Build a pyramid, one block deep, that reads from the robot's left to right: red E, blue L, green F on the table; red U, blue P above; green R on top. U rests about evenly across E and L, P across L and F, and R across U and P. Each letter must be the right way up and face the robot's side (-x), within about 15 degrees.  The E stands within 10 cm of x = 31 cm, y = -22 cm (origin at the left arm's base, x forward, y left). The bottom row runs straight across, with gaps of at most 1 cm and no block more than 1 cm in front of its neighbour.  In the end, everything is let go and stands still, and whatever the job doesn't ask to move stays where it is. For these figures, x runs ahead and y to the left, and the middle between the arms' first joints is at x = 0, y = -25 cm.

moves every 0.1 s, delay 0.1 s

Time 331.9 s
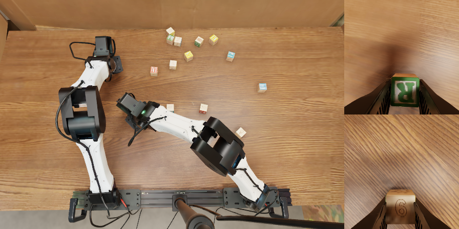C570 R469712328469591528566499575030 L439716387485585551595499530029

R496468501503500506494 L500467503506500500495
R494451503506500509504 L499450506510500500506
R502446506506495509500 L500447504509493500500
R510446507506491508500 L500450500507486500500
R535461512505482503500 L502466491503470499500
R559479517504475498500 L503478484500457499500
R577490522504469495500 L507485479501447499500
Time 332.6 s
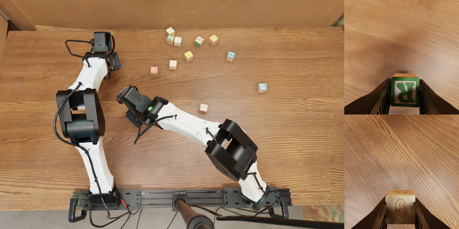C570 R475699331460588527556500583030 L438709382475587543587500550029

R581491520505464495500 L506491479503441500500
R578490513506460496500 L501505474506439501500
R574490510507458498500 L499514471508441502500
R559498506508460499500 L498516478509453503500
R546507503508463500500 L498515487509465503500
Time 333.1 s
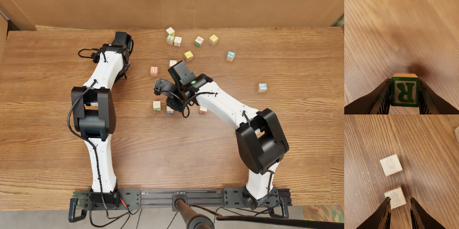C570 R507700342460591513521495598025 L441712371454588516537502593029

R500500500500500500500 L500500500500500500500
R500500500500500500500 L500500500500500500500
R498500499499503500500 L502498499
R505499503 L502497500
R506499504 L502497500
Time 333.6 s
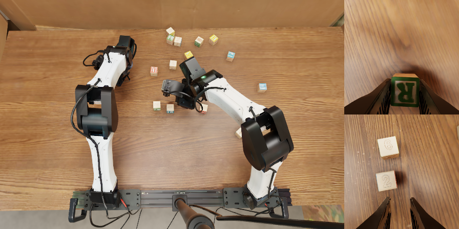C570 R509701342460591511512493599025 L441714370454587514530500595029

R505499504 L502497500
R505492505502501501514 L502497500
R504484506504501502500 L502497500
R503467506507501505493 L502497500
R501450506511500507487 L501497500
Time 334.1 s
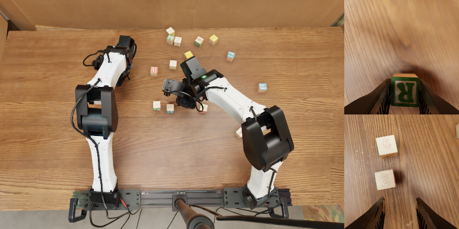C570 R510700343460591512513493599032 L441714370454587514530500595029

R495448504511498508522 L500497500
R490455502509496508528 L499497500
R471480497503491508514 L499497500
R456500492498486508500 L499497500
R444512488495483508500 L499497500
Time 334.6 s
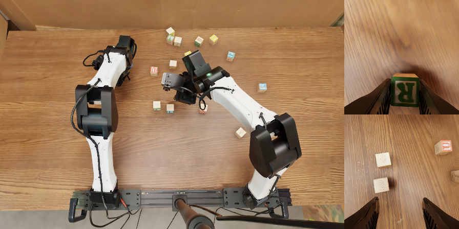C570 R504689345451586518509485598053 L441714370454587514529500596029

R441523483493482508500 L499497500
R458524487494486506500 L499497500
R473520493495490504500 L499497500
R486515497497494502500 L500497500
R492513499498496501500 L500498500
